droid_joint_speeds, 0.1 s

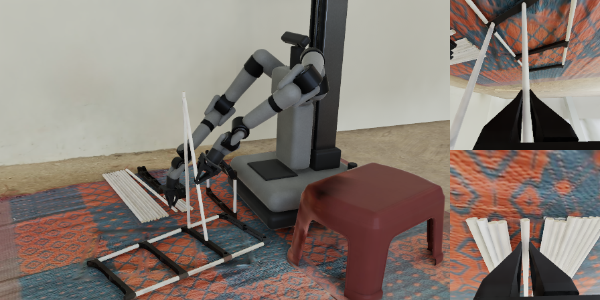R joints -34 16 -56 -53 -35 13 -51, 499 -133 25, 9 3 -99, 97 22 10, 11. L joints -80 53 -100 -101 -71 -7 -28, 473 192 274, 61 -4 -79, 7 100 0, 11. Camera 915 1701 966, -32 -88 -34, -94 34 0

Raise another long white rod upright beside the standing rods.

[-0.30, 0.66, -0.24, -0.96, 0.57, 0.25, -0.15, 1.00, 0.01, 0.20, -0.25, -0.30, -0.29, 0.47, -0.09, 1.00]
